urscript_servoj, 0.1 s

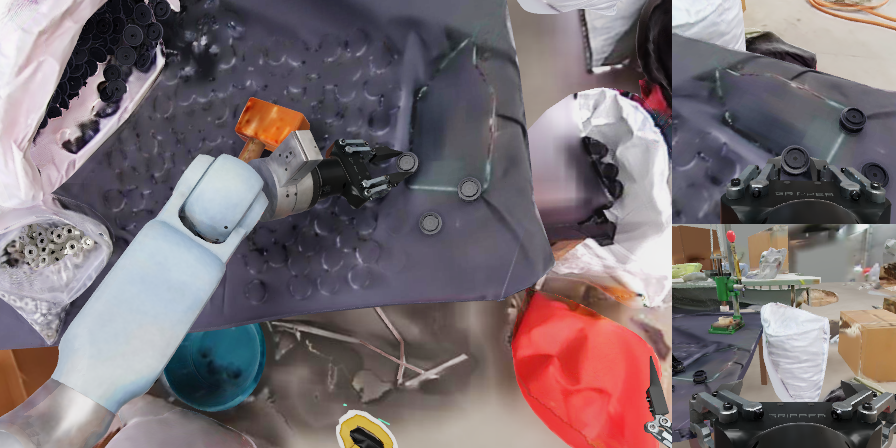R joints -97 80 33 129 10 -13 -5, 424 -197 127, 96 16 -23, 16 -99 -3, 103. L joints -17 -52 72 -57 -60 15 38, 662 144 14, 30 -56 -77, -88 -47 0, 31. Camera 448 -3 859, 14 27 -95, 3 -96 -27
servoj([-1.6932, 1.4048, 0.5737, 2.2447, 0.1680, -0.2322, -0.0898]) # right
rq_move(0) # right
servoj([-0.2906, -0.9083, 1.2618, -1.0002, -1.0453, 0.2623, 0.6674]) # left
rq_move(178) # left

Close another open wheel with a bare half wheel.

servoj([-0.2857, -0.9095, 1.2590, -0.9975, -1.0482, 0.2575, 0.6625]) # left
rq_move(182) # left
